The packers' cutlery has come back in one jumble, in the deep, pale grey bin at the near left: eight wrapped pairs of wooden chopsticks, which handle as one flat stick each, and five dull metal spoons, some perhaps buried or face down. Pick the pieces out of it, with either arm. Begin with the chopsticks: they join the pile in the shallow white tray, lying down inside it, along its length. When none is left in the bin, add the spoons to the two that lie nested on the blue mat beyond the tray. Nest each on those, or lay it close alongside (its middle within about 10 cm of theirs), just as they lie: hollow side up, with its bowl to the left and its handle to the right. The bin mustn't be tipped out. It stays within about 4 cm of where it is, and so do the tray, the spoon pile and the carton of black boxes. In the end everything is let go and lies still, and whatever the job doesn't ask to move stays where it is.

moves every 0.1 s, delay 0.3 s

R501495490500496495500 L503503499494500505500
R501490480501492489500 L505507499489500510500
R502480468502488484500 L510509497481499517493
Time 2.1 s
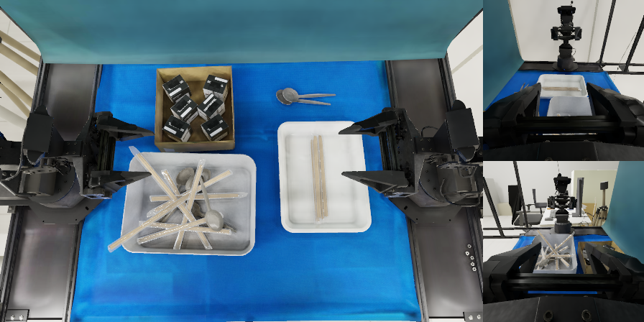C574 R542632292400500501501503600070 L457635292600498505505497400071

R502474462502486481500 L514511496476498522493
R503473460504485477500 L516513495473495525491
R503474461505485475500 L516513495472493527494
R503477461506484472500 L516513497475489529492
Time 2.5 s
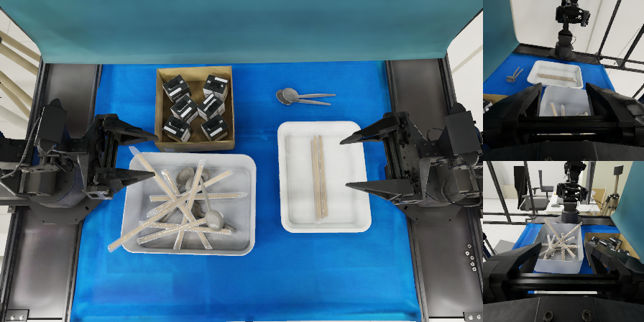C574 R542631287401514495495501600070 L458639292599511505506485401068

R503476461507484471500 L516512497477488530495
R503479464507486473500 L515512496479486531492
R504480468508487477500 L515511496480484531494
R503484480505492487500 L514512496482481531492
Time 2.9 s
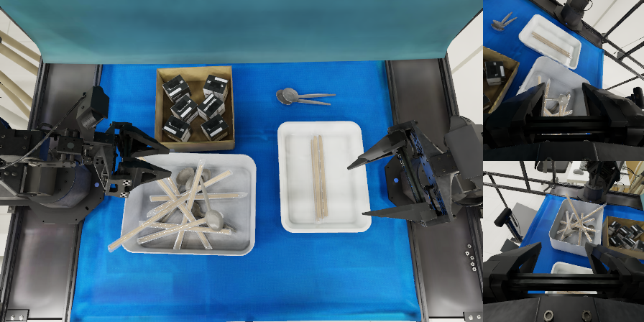C574 R543623275413544480478499597070 L463647291590544503526454415057

R501488490501496496500 L514512495484480532495
R500490496 L514511496487478532493
R500491497 L514511496489477532495
R500491498 L513509496492476531492
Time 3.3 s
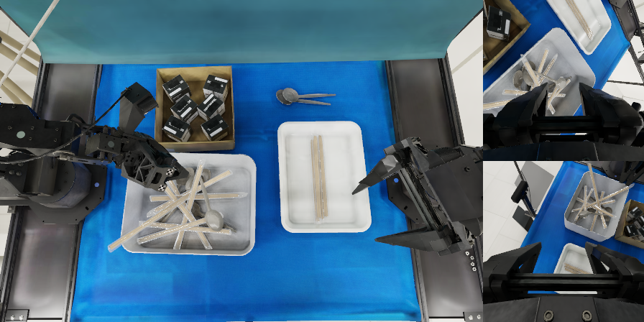C574 R544619265433570475463499593070 L467654290564577502561450439047

R500492498 L513508496495475530494
R500494498 L511504497498479524495
R500496499 L508501497500485519500
R500497499 L505496499500492509500
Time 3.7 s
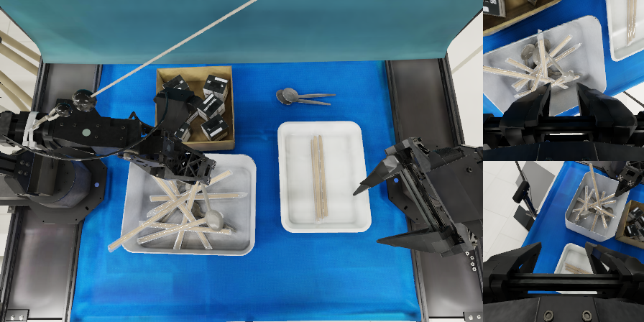C574 R544617264434571474463499593070 L471662288521598501595480474037

L503493499500497502500
L502491500
L501491501
L501490500
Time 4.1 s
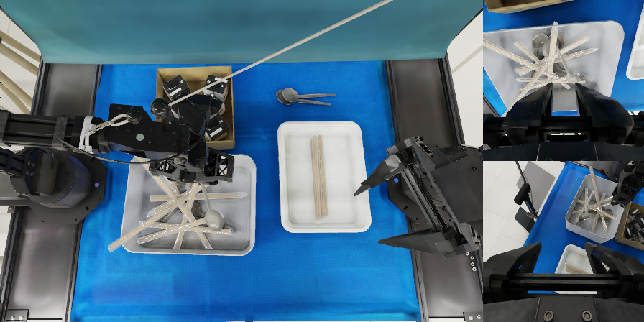C574 R544616264433570474463499593070 L472666287499600501600501491033

L501491501
L501492500
L500493500
L500495501
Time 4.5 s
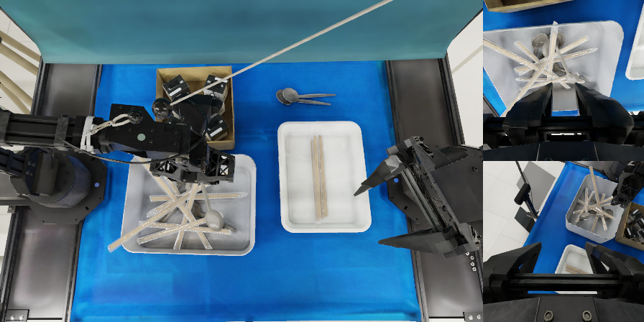C574 R544616264433570474462499593070 L473665287499600501600501492033

L500497500
hold
hold
hold
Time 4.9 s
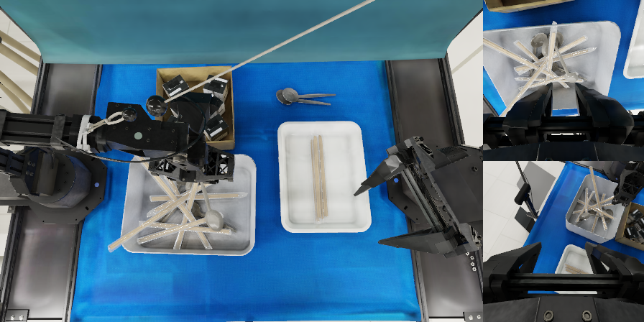C574 R544616264433570474462499593070 L473664287500600501600500492033

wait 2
L490503494499507502500
L480507488498514503500
L462515477495526505500
L449522469493535507500
L442526464491540508500
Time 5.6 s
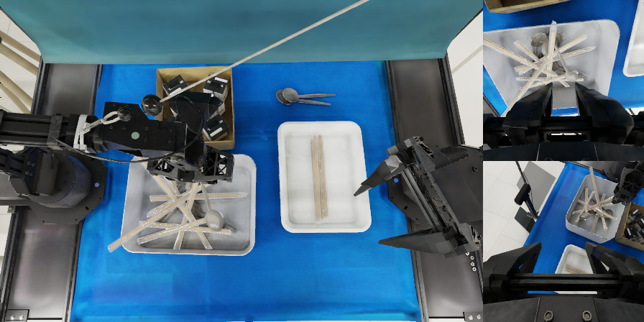C574 R544616264433570474462499593070 L473663287501600501600500491033

L439527464490541508500
L448533470492533507500
L457538476494525505500
L471544484497514504500
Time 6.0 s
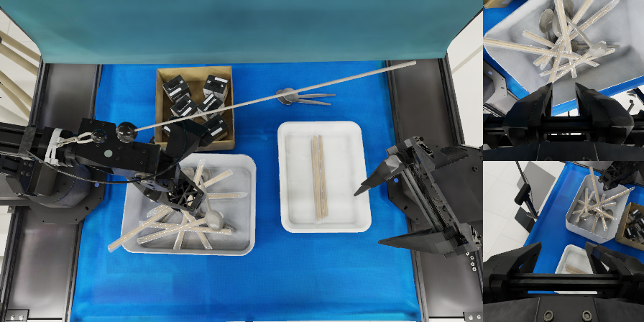C574 R544616264433570474462499593070 L456669275493600494584503446033

L481546490498506503500
L488542495499502503500
L490537498500500503500
L491532498501500503500
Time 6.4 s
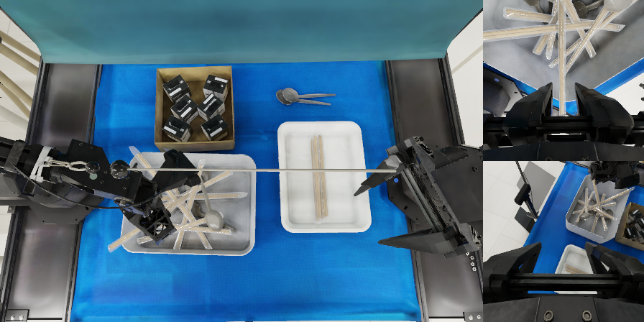C574 R544616264433570474462499593070 L443680267488599490566500425033

L490529498501501503500
L490521499500501504500
L492514500500500504500
L492510501500500504467
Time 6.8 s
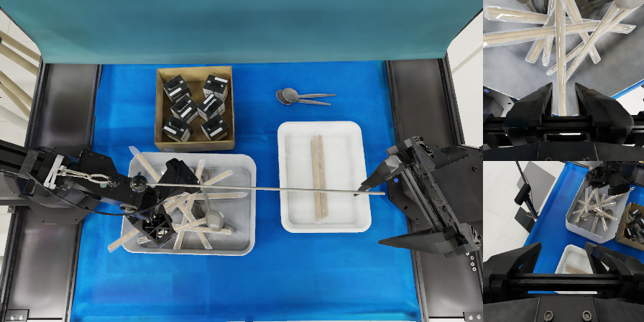C574 R544616264433570474462499593070 L442689266489599490566499425033

L492509502500500503467
L493509502501500503482
L493508502501500503494
L494507502500500503494
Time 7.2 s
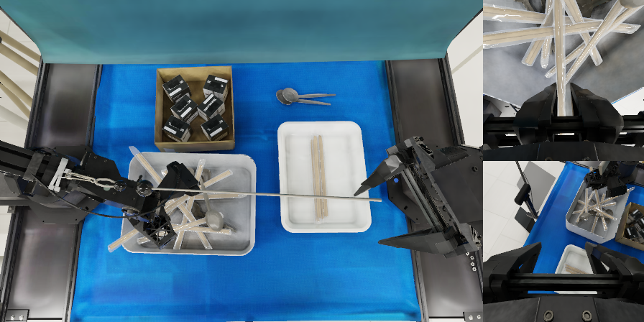C574 R544616264433570474462499593070 L442692265489599489566499425013

L495505501500500503494
L498495503
L501486506
L503471506503500499494
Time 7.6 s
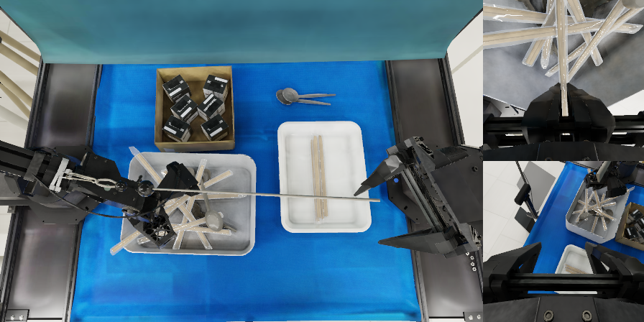C574 R544616264433570474462499593070 L442692265488599489566500425007

L509456506505500493495
L516444507507498489495
L521437508509496487495
L541451514509482488495
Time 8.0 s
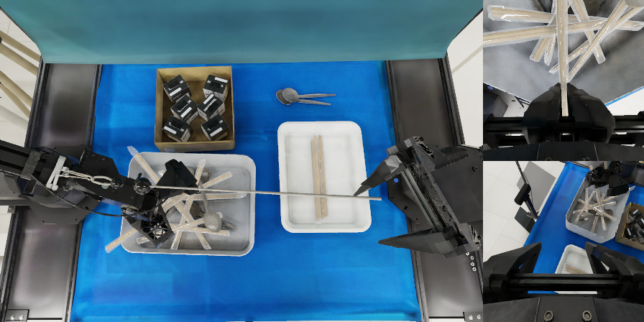C574 R544616264433570474462499593070 L440688267485599492565503424007

L557468521508468489495
L569482527506461490495
L572488532505460490495
L572490531504461490495
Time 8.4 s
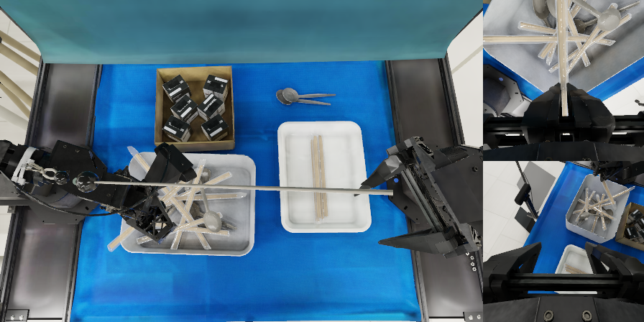C574 R544616264433570474462499593070 L449671271497600501575503434007

L570491529504463489495
L556491524503471490495
L543491518502479492495
L526491511501489494495
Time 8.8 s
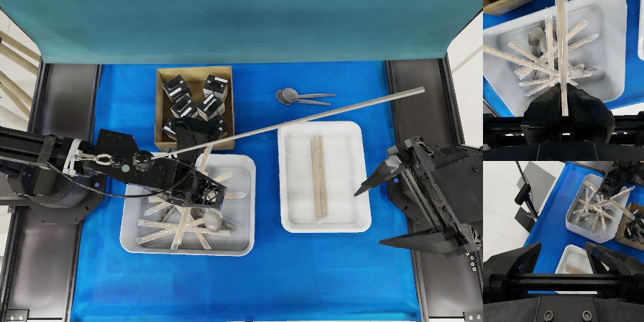C574 R544616264433570473462499593070 L469669279503600507596499473007

L513492506501495496495
L507491504500498497495
L506491504500499497495
L505491504500498497495
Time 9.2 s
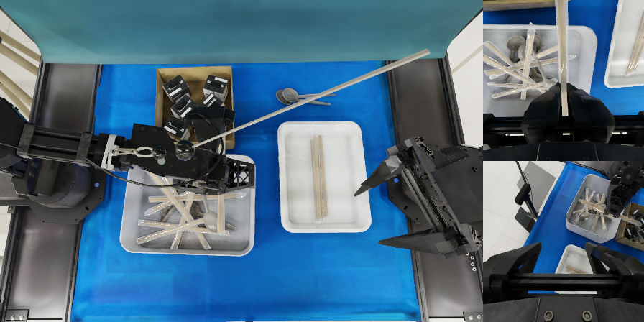C574 R544616264433570473462499593070 L484668285508599511600492501007

L504492504500498497495
L504492503
L503493502
L501496501
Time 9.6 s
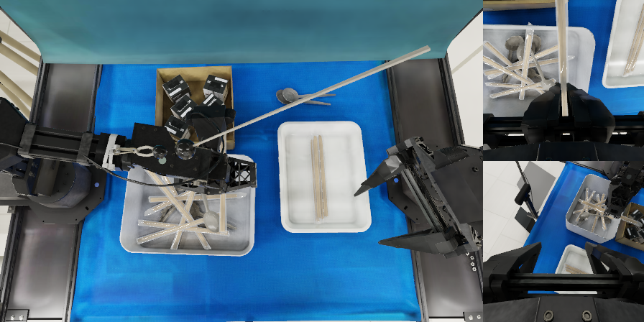C574 R544616264433570473462499593070 L485668285508599512600491502007

L500498500
L500497500
hold
L500498500
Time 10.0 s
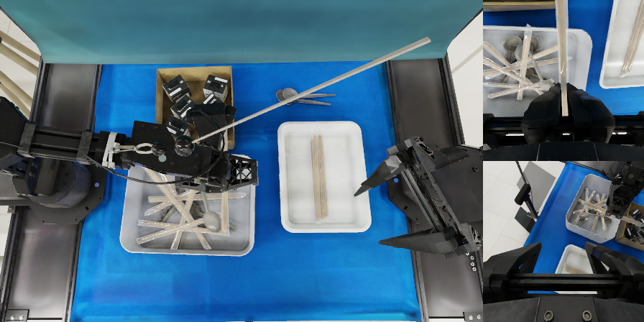C574 R544616264433570473462499593070 L486667286509599512599490503007

hold
hold
hold
L512504501501500498495
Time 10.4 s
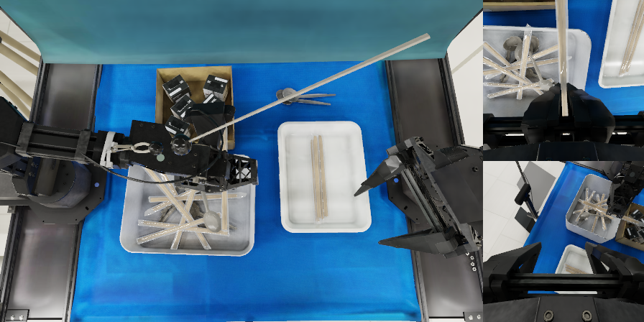C574 R544616264433570473462499593070 L486666286510599512599489503007

L524506503501500495495
L546513505502500490495
L562519507502500487495
L572520508502501484495
L575521509502500484495
L577520509502500483495
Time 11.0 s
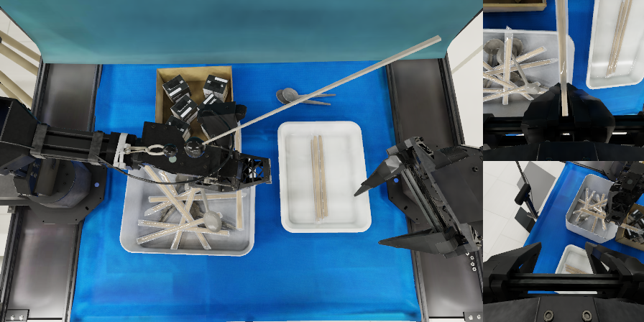C574 R544616264433570473462499593070 L494667287517598513598482502007

L577520508502500483495
L575524508503501482495
L572527508503501482495
L559542508502501488495
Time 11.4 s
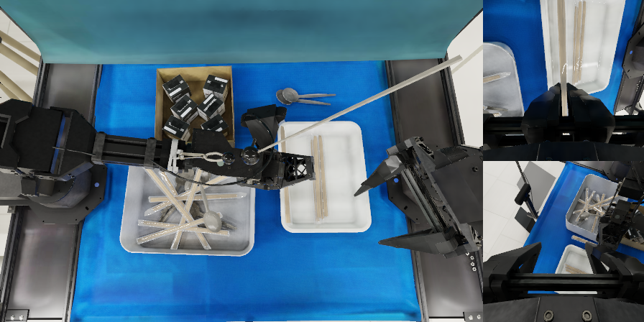C574 R544616264433570473462499593070 L524675290539591516592461502007

L546553509501501494495
L530552507
L520544506
L514529504
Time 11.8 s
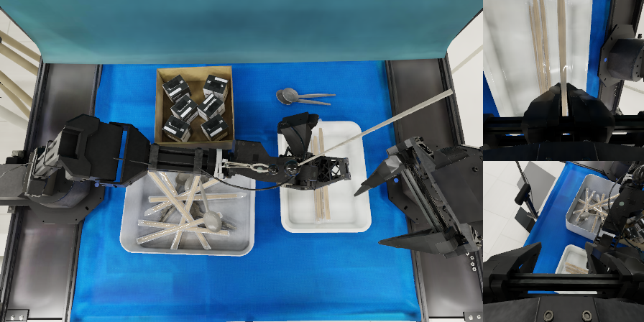C574 R544616264433570473462499593070 L547687293554583518584446500007

L511522502
L508510500500500498521
L505503501500500499521
L504496501500500499514
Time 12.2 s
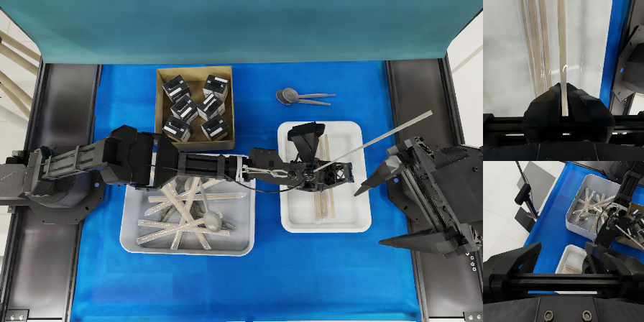C574 R544616264433570473462499593070 L553702295554582518584445500007

L502497501
L502496500
L502496500
L501497501
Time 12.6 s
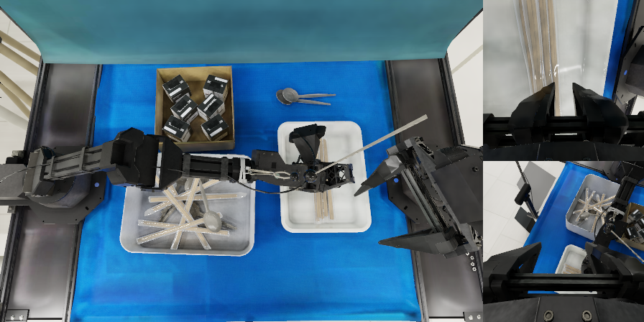C574 R544616264433570473462499593070 L555705296554582518583445501026

L496487498
L493475499
L485452496
L479431493
